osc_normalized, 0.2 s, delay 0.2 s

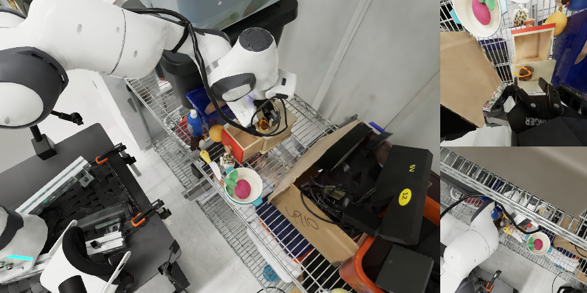R 787 -105 176, 26 0 -97, 10 99 3, 60. Camera 367 -444 855, 30 42 -86, 81 -58 0

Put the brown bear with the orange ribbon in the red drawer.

[0.020, 0.006, -0.095, 0.011, 0.062, -0.002, -0.35]
